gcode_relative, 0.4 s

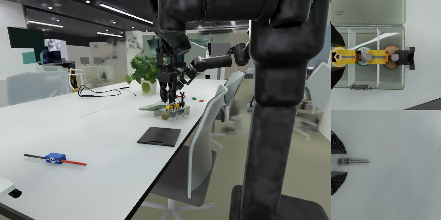R 570 -321 33, 57 43 -71, 60 -80 0, 27. L 422 11 90, -1 -3 -100, -94 35 0, 32. Camera 89 833 297, 38 -89 -28, -92 -39 -1

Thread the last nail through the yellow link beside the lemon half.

T1 G91 G1 X5.1 Y6.5 Z-9.6 A0.0 B0.0 C0.0 S27.1
T2 G91 G1 X0.8 Y-0.4 Z0.8 A0.0 B0.0 C0.0 S32.2
